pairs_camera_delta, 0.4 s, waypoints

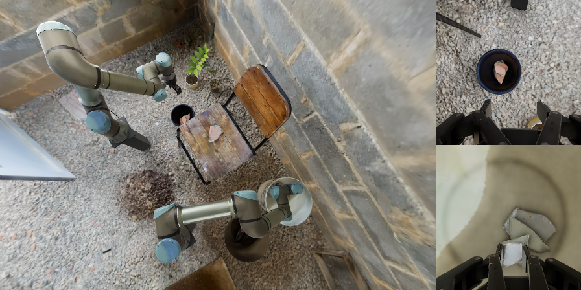R 496 367 1500, -7 26 96, -74 -66 13, 33. L -304 -386 1300, -2 26 97, -73 -67 16, 73. Camera 1620, -1 -19 -98

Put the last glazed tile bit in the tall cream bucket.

R: position x=+0 y=+2 z=+4 rotation rx=-0.1 ry=+0.0 rz=-0.1 grip=-28 | L: position x=+0 y=+0 z=+0 rotation rx=+0.1 ry=+0.0 rz=+0.1 grip=+1
